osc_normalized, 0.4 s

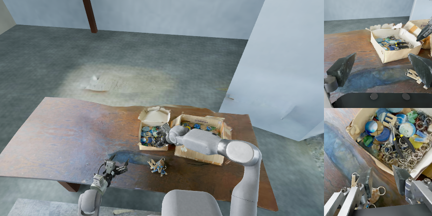R 569 128 131, 28 38 -89, 77 -64 -3, 37. L 420 338 199, 93 -25 -26, -26 -97 0, 88. Camera -52 79 1188, 67 4 -74, 9 -100 3

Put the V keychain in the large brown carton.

[-0.046, -0.009, 0.014, -0.003, 0.003, -0.036, 0.17, 0.000, 0.000, 0.000, 0.000, 0.000, 0.000, -1.00]
